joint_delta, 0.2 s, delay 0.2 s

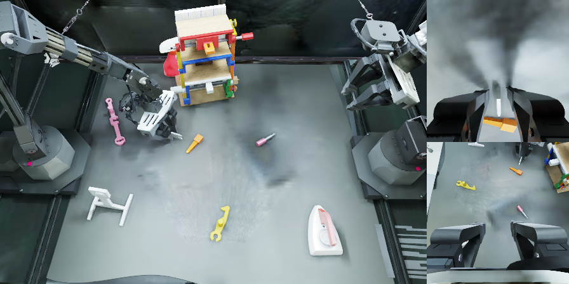R joints 1 -52 32 -1 72 2, -5 -257 315, -1 60 -80, 100 0 -1, 31. L joints 26 9 41 -20 32 -118, 106 144 15, -9 -24 -97, 93 -36 0, 21. Camera -428 0 810, 54 2 -84, 2 -100 -1

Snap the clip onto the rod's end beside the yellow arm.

R500500500500500500501 L499501501499497500479
